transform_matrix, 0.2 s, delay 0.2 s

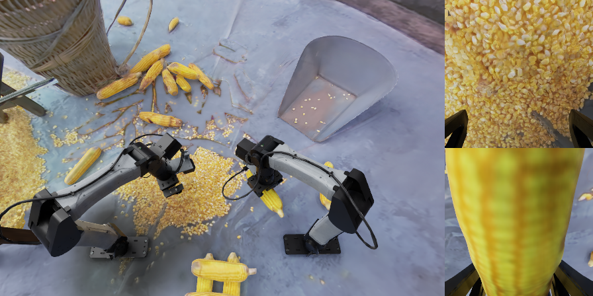R 171 -176 120, -14 -14 -98, 54 -84 5, 57. L 212 154 126, 11 -19 -98, -91 -42 -2, 97. Camera -114 -7 930, 50 -2 -87, -2 -100 1
right matrix: 0.832 0.538 -0.137 0.171 0.520 -0.842 -0.144 -0.176 -0.192 0.049 -0.980 0.120; gripper: 0.057
left matrix: 0.411 -0.905 0.107 0.212 -0.886 -0.424 -0.188 0.154 0.215 -0.018 -0.976 0.126; gripper: 0.097

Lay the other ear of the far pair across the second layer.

right matrix: 0.899 0.417 -0.134 0.132 0.407 -0.908 -0.098 -0.146 -0.162 0.033 -0.986 0.138; gripper: 0.016
left matrix: 0.495 -0.863 0.102 0.257 -0.850 -0.505 -0.152 0.206 0.183 -0.011 -0.983 0.130; gripper: 0.098
